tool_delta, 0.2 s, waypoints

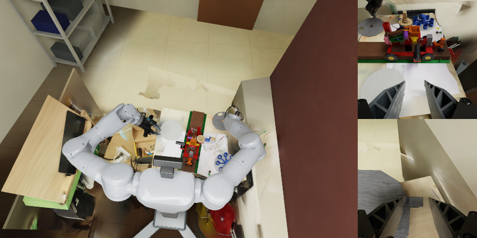R 433 1308 696, 36 81 45, 88 -13 -46, 33. L -100 1164 537, 70 70 -13, -19 0 -98, 28. Camera 1355, 2 88 48, 100 -2 0

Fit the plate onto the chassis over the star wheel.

R499499501500499500496 L500500500500500500501
